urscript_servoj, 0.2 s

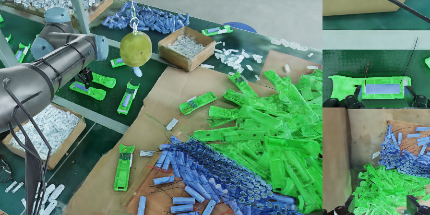R joints 46 -128 110 -94 -71 -42, 369 -288 417, 48 -2 -88, -2 100 -3, 87. L joints 110 -45 67 -112 -90 20, 669 621 37, 0 0 -100, 0 100 0, 74. Camera 160 -10 773, 57 28 -77, 45 -89 0
servoj([0.7965, -2.2298, 1.9176, -1.6472, -1.2444, -0.7347]) # right
rq_move(1) # right
servoj([1.9256, -0.7784, 1.1744, -1.9621, -1.5697, 0.3556]) # left
rq_move(41) # left

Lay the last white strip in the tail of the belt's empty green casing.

servoj([1.9252, -0.7970, 1.1474, -1.9166, -1.5697, 0.3552]) # left
rq_move(157) # left
